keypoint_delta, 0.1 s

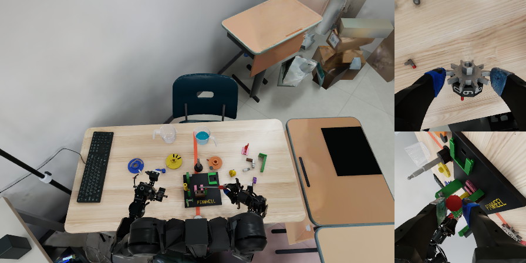R 116 1153 344, -68 51 54, 10 78 -61, 18. L -230 1164 328, 4 96 27, 96 3 -28, 56. Camera 1242, -1 87 50, 100 2 0

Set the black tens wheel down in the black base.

R500500500501511491499489508 L541468512486504481523501502
